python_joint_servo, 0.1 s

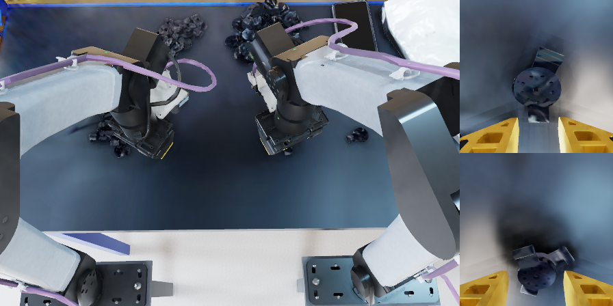R joints 25 99 54 -45 0 1, 248 -113 21, 0 -1 -100, 42 -91 0, 38. L joints -21 98 51 -43 0 13, 249 133 16, 0 -1 -100, -56 -83 0, 25. Camera -12 -23 701, 33 2 -95, -2 -100 -3
right.servo_j([0.442, 1.726, 0.935, -0.785, 0.000, 0.009])
right.gripper.move(0.038)
left.servo_j([-0.371, 1.704, 0.890, -0.755, 0.002, 0.223])
left.gripper.move(0.025)

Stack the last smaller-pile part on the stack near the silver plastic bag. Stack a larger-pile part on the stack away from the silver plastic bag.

right.servo_j([0.427, 1.675, 0.986, -0.894, 0.007, 0.037])
right.gripper.move(0.042)
left.servo_j([-0.362, 1.657, 0.950, -0.867, -0.007, 0.206])
left.gripper.move(0.028)
